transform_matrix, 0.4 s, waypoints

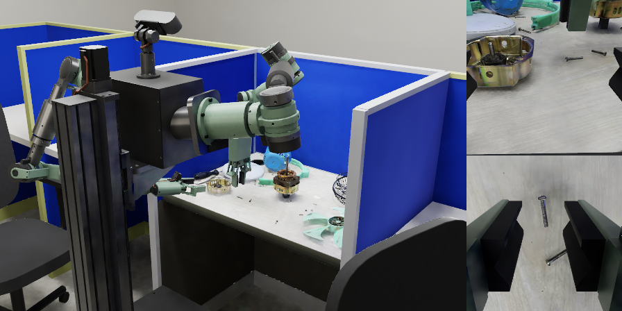R 431 64 68, 1 6 -100, 99 -13 0, 24. L 297 145 76, 94 -29 -17, -29 -96 1, 73. Camera -1035 -1150 871, 72 61 -34, 65 -76 0
right matrix: 0.132 0.991 0.007 0.431 0.990 -0.132 0.055 0.064 0.056 0.000 -0.998 0.068; gripper: 0.024
left matrix: 0.167 -0.292 0.942 0.297 -0.045 -0.957 -0.288 0.145 0.985 0.006 -0.173 0.076; gripper: 0.073

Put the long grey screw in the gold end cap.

right matrix: 0.121 0.993 0.002 0.428 0.992 -0.121 0.040 0.058 0.040 -0.003 -0.999 0.044
left matrix: 0.169 -0.294 0.941 0.299 -0.047 -0.956 -0.290 0.148 0.985 0.004 -0.175 0.076; gripper: 0.074
